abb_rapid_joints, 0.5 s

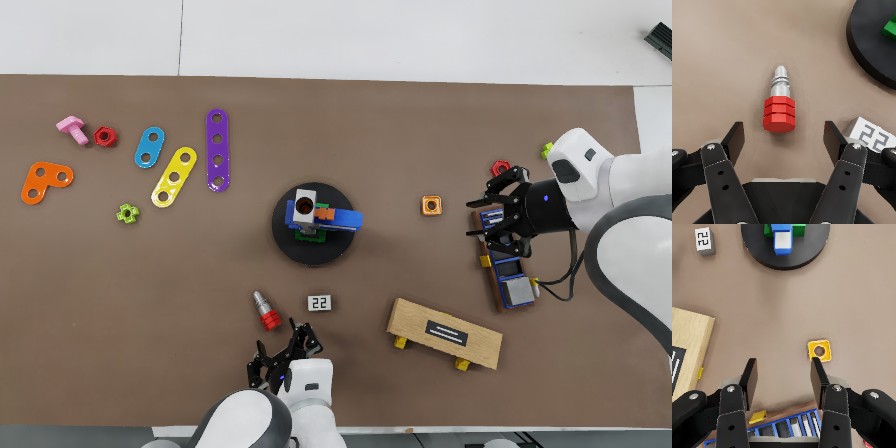R joints 5 1 1 -114 30 117 -90, 558 -242 202, 1 44 -90, 100 -9 -4, 49. L joints -44 -6 -15 -145 46 129 -123, 347 114 63, 49 33 -81, 56 -83 0, 74. Camera 459 9 765, 16 -2 -99, 0 -100 2
T_ROB_R: MoveAbsJ [4.8,1.2,1.1,-114.4,29.5,116.7,-90.2], vmax, fine, tool0;
T_ROB_R: g_MoveTo 49.0;
T_ROB_L: MoveAbsJ [-44.2,-6.0,-15.1,-144.6,46.4,128.6,-123.0], vmax, fine, tool0;
T_ROB_L: g_MoveTo 74.4;

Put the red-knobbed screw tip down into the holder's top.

T_ROB_R: MoveAbsJ [4.8,1.8,1.2,-113.7,29.6,116.7,-90.0], vmax, fine, tool0;
T_ROB_R: g_MoveTo 48.5;
T_ROB_L: MoveAbsJ [-43.3,-5.0,-14.9,-145.6,50.5,129.2,-125.6], vmax, fine, tool0;
T_ROB_L: g_MoveTo 74.7;
